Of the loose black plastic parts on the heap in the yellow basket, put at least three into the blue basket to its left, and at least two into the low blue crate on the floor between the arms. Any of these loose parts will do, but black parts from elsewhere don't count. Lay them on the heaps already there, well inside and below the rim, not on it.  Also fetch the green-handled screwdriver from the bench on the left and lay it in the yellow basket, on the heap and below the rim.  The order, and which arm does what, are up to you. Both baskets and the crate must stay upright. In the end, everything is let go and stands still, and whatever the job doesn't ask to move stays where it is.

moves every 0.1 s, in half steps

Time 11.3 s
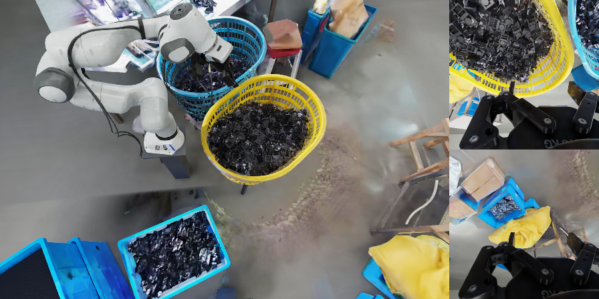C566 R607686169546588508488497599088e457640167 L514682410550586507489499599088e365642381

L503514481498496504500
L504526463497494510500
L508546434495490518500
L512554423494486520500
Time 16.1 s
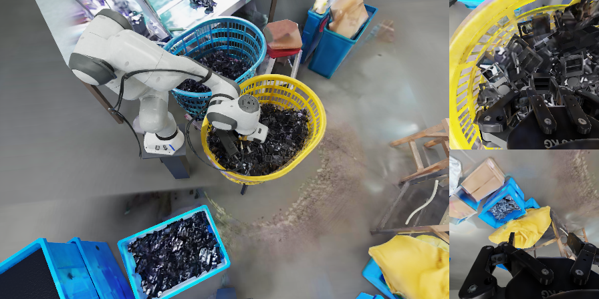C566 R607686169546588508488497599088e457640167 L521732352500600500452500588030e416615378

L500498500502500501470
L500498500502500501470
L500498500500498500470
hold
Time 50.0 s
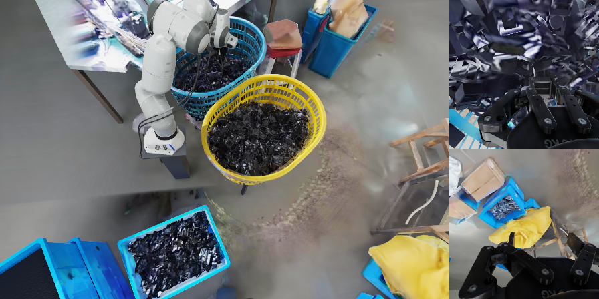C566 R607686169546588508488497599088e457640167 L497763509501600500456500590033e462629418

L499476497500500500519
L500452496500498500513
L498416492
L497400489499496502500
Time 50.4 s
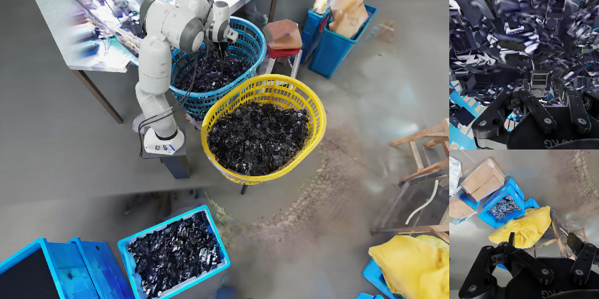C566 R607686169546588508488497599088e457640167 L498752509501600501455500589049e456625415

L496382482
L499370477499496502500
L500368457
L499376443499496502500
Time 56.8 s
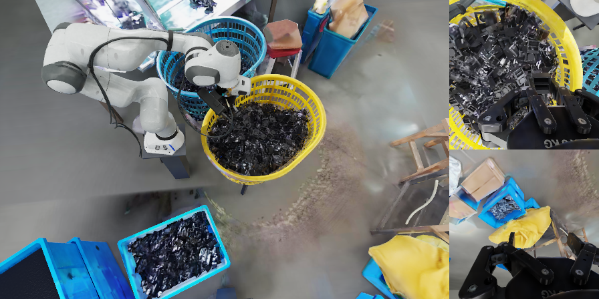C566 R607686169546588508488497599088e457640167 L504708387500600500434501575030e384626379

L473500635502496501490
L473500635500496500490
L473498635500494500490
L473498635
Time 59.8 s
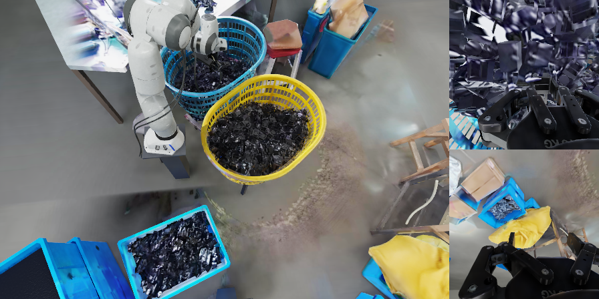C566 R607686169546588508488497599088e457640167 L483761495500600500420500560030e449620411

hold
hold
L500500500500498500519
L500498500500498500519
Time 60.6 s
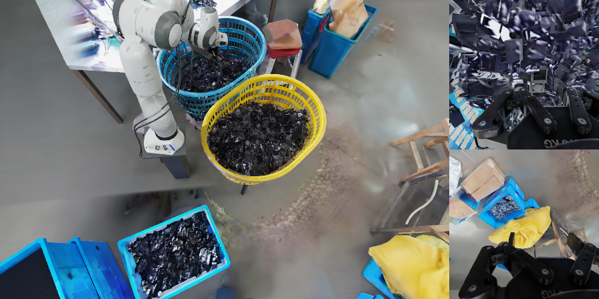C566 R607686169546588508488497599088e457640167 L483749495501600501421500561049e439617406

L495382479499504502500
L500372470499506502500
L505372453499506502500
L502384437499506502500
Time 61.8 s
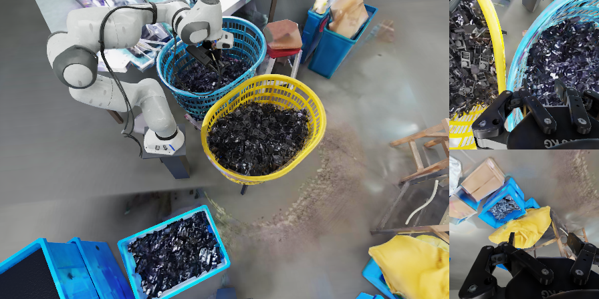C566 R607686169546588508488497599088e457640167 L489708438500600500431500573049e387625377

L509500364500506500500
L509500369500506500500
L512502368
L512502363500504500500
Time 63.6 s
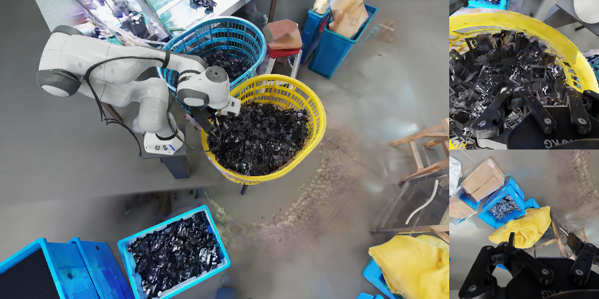C566 R607686169546588508488497599088e457640167 L496724374500600500442500581049e379630380

L500522500
L502540501
L502550501500502500500
L502548501
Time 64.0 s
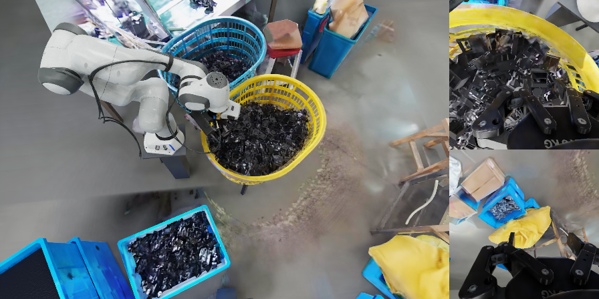C566 R607686169546588508488497599088e457640167 L495732375500600500442500582049e381628381

L503540499
L503526499
L503518499500502500500
L503508499500502500460
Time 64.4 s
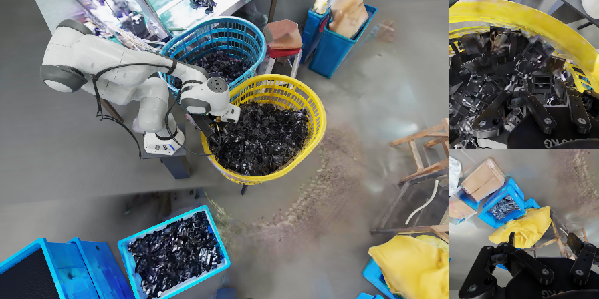C566 R607686169546588508488497599088e457640167 L496737375500600500443500582048e385626381

L501506498500500500460
L500502500500500500460
L500502500500500500463
L500502500500500500470
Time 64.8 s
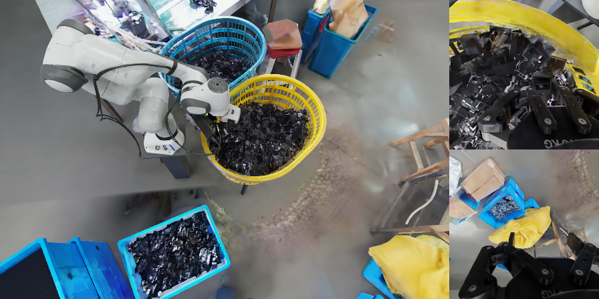C566 R607686169546588508488497599088e457640167 L496737375500600500443500582030e385626381

L500502500500500500470
L500502500500500500470
hold
L500478500
L500456500
L496418507
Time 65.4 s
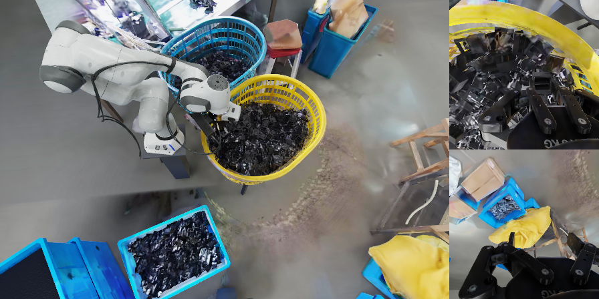C566 R607686169546588508488497599088e457640167 L496732374500600500443500582030e382627381

L493400517
L489394551
L481398581
L472430615500496500490
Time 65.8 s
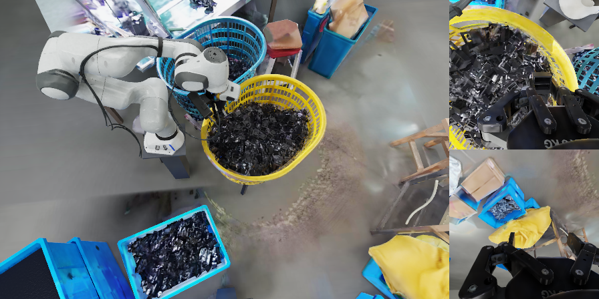C566 R607686169546588508488497599088e457640167 L494711386500600500442500582030e374633378

L468456626500492500490
L467488632500494500490
L468496635500496500490
L469498633500494500490
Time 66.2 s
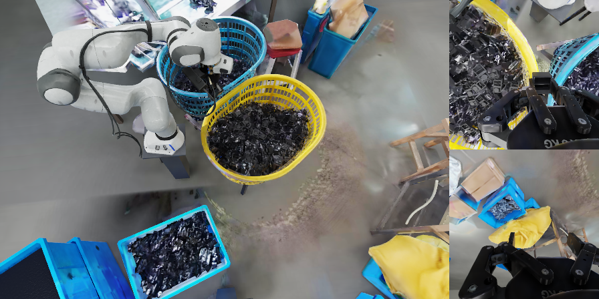C566 R607686169546588508488497599088e457640167 L487708413501600500438501579030e374635374

L473498635
L473498635501496503490
L472498637502494501490
L472498637500494500490
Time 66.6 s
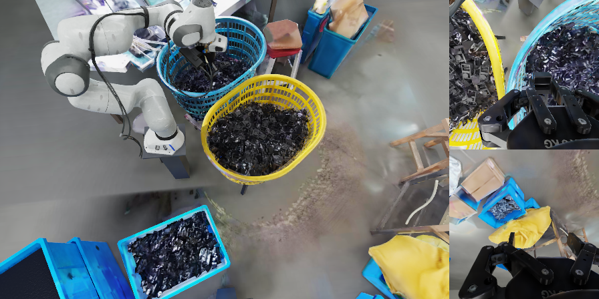C566 R607686169546588508488497599088e457640167 L482708441500600500435500576030e382628374

L470498636500494500490
L471500634
L474500633502496501490
L471514630500492500490
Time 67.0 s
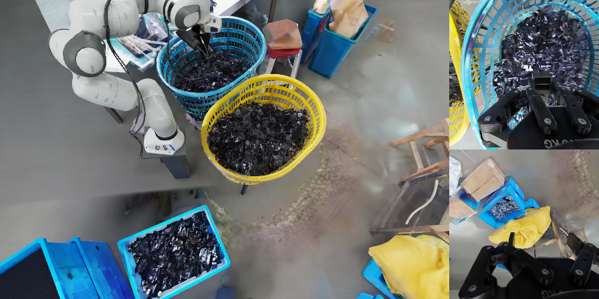C566 R607686169546588508488497599088e457640167 L476709469501600500432500573030e394621382

L470524627499492502490
L475550618499494502490
L481566612500494500490
L485594592500494500490
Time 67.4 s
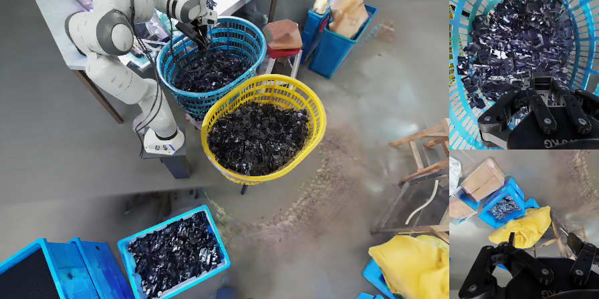C566 R607686169546588508488497599088e457640167 L470721492499600500428499569030e412616395

L484608576498494499490
L492624553499494497490
L496628541501494498490
L499616522
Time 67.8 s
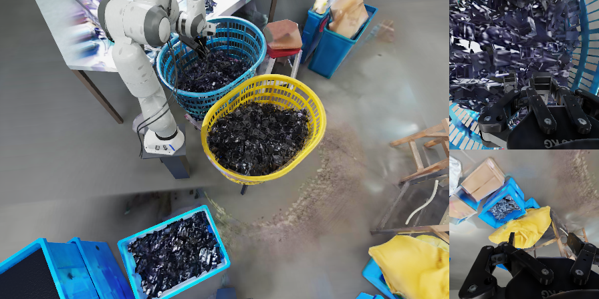C566 R607686169546588508488497599088e457640167 L468746502499600500425500566030e435617407

L500600516500496500490
L501568510
L500552509
L502526508
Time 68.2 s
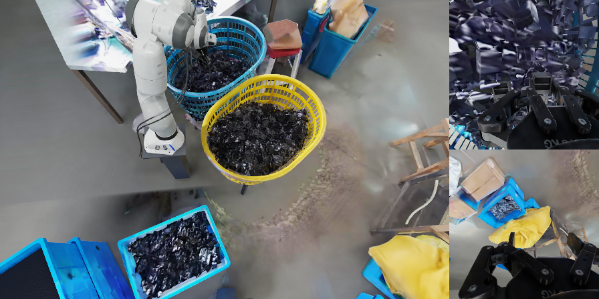C566 R607686169546588508488497599088e457640167 L468761504499600500424500565030e451622413

L502516505
L501504503
hold
hold
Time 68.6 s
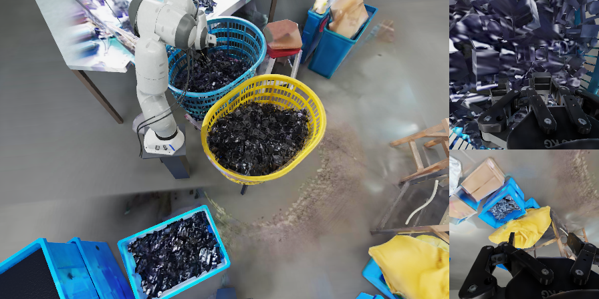C566 R607686169546588508488497599088e457640167 L468762504499600500424500565030e452623414

hold
hold
L502498501501498498519
L502498501501498498519
L500474500500498500519
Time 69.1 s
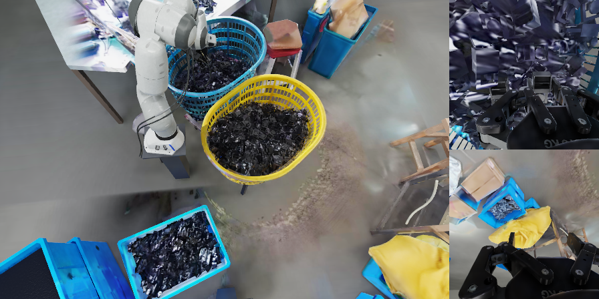C566 R607686169546588508488497599088e457640167 L468761505500600500424500564040e451622414

L499452497500500500513
L499422497
L497414496497498501500
L497392496
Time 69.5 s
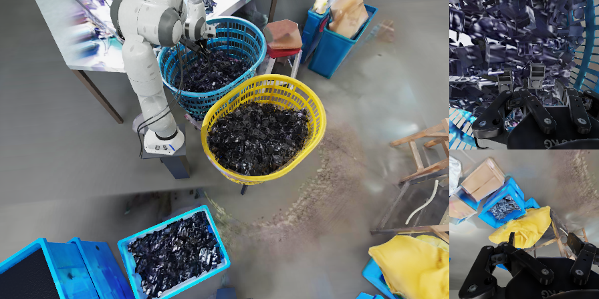C566 R607686169546588508488497599088e457640167 L468746505501600500423500564049e439618408

L497376496499496502500
L488370505
L479378514499496502500
L468398539
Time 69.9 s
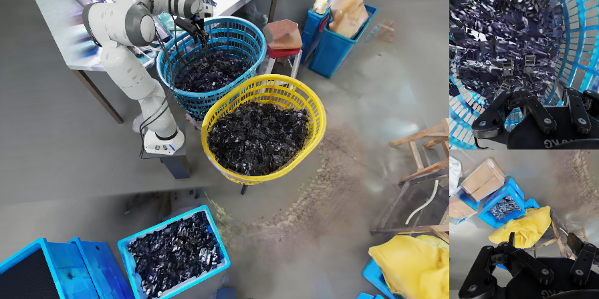C566 R607686169546588508488497599088e457640167 L466720508501600501422500562049e423615403

L459408555498496504500
L438438578499496502500
L432462588497496501500
L427488597
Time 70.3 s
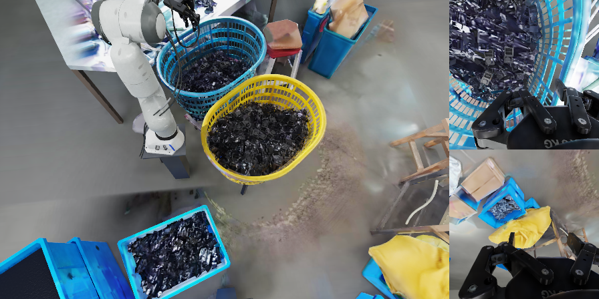C566 R607686169546588508488497599088e457640167 L453708524500600500420500560049e431617408

L429494603499498502500
L427498602
L427498597498498499500
L429496598496496498500
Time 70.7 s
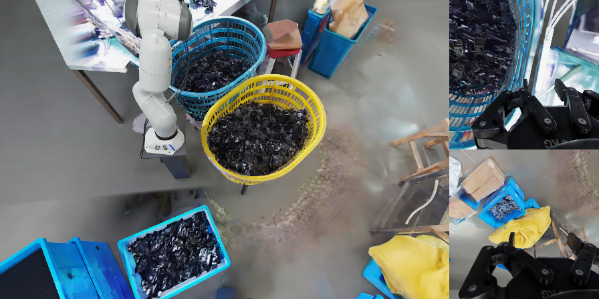C566 R607686169546588508488497599088e457640167 L437709545500600501419499558049e447627425

L431496599
L438514589498498499500
L446530580
L468552551500498500495
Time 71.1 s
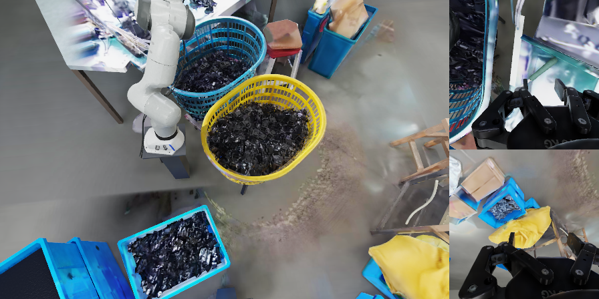C566 R607686169546588508488497599088e457640167 L424714562500600500418500557049e447640443

L486564526499498502494
L502552505500498500494
L499536502
L498512499
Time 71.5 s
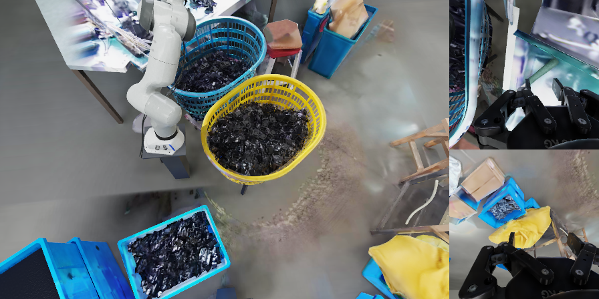C566 R607686169546588508488497599088e457640167 L423724564501600500417501556042e447644447

hold
hold
hold
hold
L500502500499508502500
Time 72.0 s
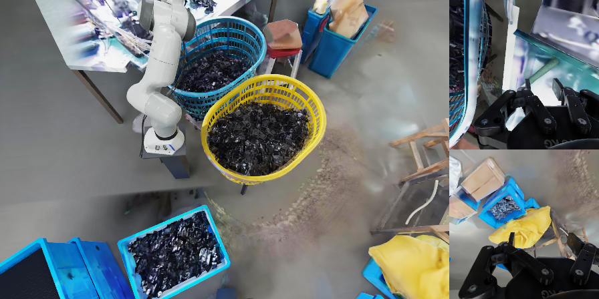C566 R607686169546588508488497599088e457640167 L423724564500600500418500557042e447644447

L499506502499518502500
L499514506500530500500
L497518510500536500500
L496522512500544500500
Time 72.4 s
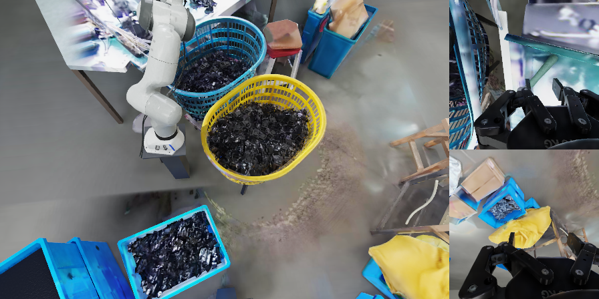C566 R607686169546588508488497599088e457640167 L423727565500600500433501574042e446645448

L499522511500552500500
L498524512500552500500
L496526512502550501500
L499524511502550501500
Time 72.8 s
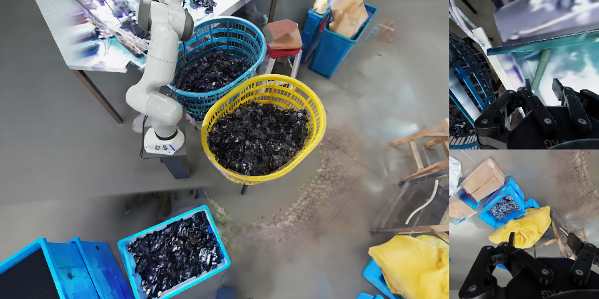C566 R607686169546588508488497599088e457640167 L423731567500600500466500594042e444647450

L501524507500550500500
L496542507500532500500
L495558509500514500500
L499562506
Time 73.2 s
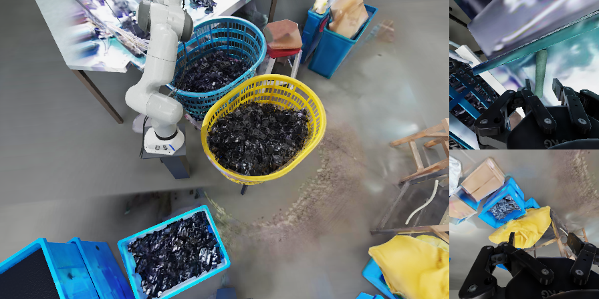C566 R607686169546588508488497599088e457640167 L423741568500600499486501599042e443649452

L503548504
L499524502
L499516502
L501508503500502500460
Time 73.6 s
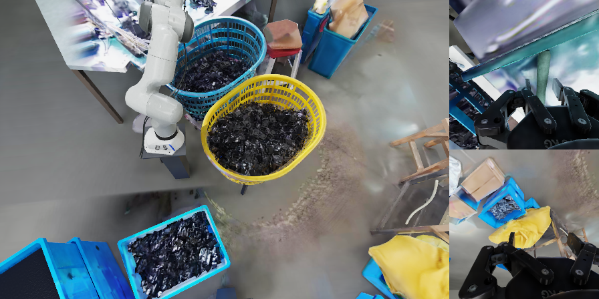C566 R607686169546588508488497599088e457640167 L423746568500600499486501599041e443651454

L501508503500502500460
L499504502500500500460
L499502502501500498470
L499502502501500498480
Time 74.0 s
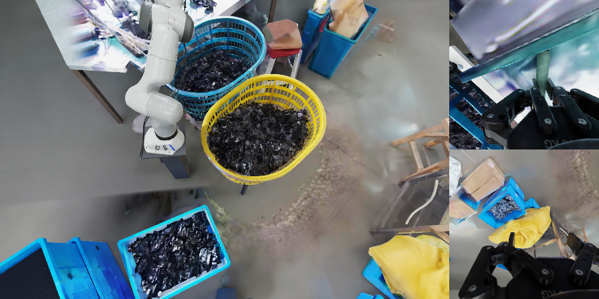C566 R607686169546588508488497599088e457640167 L423746568500600499486501599019e443651454

L499502502500500500481
L499502502500500500481
L499502502500500500481
L502478501
L505456503
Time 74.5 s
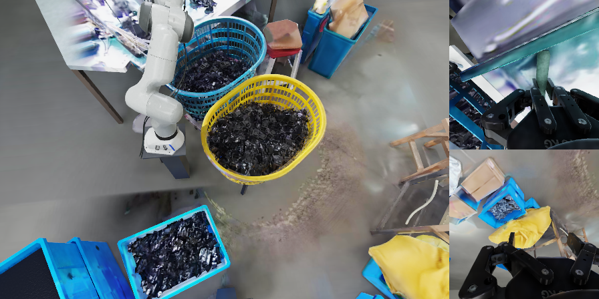C566 R607686169546588508488497599088e457640167 L424744569500600500486500599019e443651453

L508420502
L509402500
L512382502
L514370503
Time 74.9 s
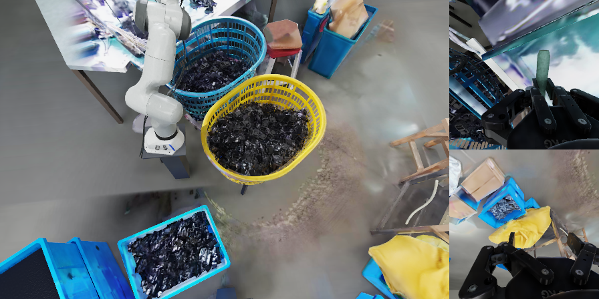C566 R607686169546588508488497599088e457640167 L426723569501600500487500599019e442646450

L533380481
L549398460
L574446426497494501490
L585478405496488500490
